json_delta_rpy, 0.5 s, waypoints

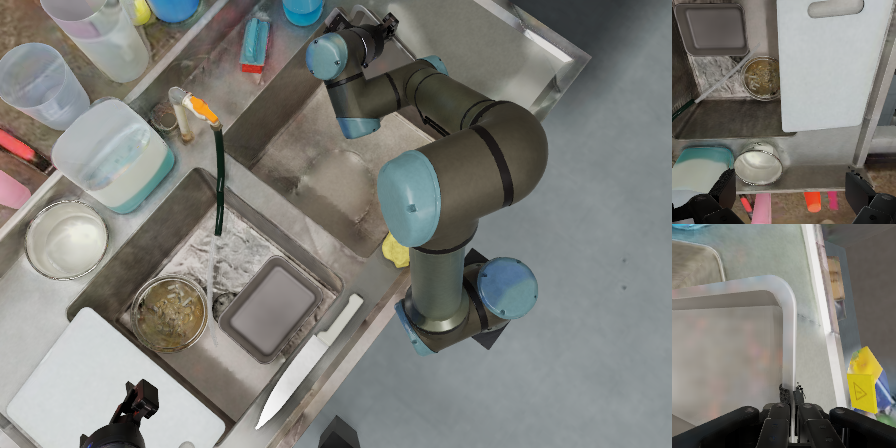R 514 -566 412, 2 -72 -69, -19 -68 71, 4. L 374 310 701, 50 0 -87, 2 100 1, 88. Camera 171 46 1575, 14 -17 -98, -78 -63 0

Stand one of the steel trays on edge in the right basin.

{"right": {"position": {"x": 19.6, "y": 0.8, "z": -103.0}, "rotation": {"roll": -5.5, "pitch": 9.8, "yaw": 6.4}, "grip": 0.00}}
